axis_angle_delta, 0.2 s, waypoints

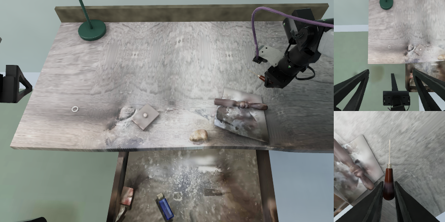R 482 -248 73, 18 15 -97, 74 -67 3, 21. L 281 394 305, 49 0 -87, 0 -100 0, 90. Camera 19 29 672, 50 7 -86, 5 -100 -5

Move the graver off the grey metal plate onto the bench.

right position: 3.2 -2.0 -0.2; rotation: 0.03 0.06 -1.00 4.7; gripper: 1.6
